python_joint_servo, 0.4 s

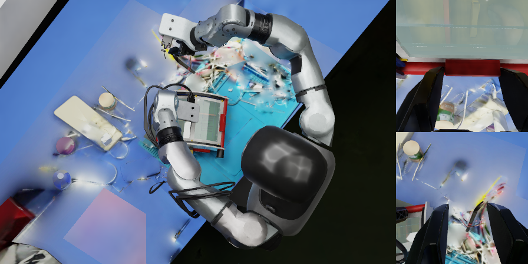R joints -103 -61 55 26 103 73 -15, 398 -145 234, 58 20 -79, 32 -95 0, 34. L joints -106 13 -107 54 -11 -18 -70, 345 0 80, 9 7 -99, -46 89 2, 50. Camera 130 154 1206, 10 -15 -98, -84 -55 0
right.servo_j([-1.799, -1.057, 0.956, 0.447, 1.804, 1.273, -0.257])
right.gripper.move(0.034)
left.servo_j([-1.848, 0.220, -1.864, 0.938, -0.194, -0.308, -1.216])
left.gripper.move(0.050)

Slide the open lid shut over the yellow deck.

left.servo_j([-1.829, 0.195, -1.870, 1.024, -0.187, -0.365, -1.214])
left.gripper.move(0.048)
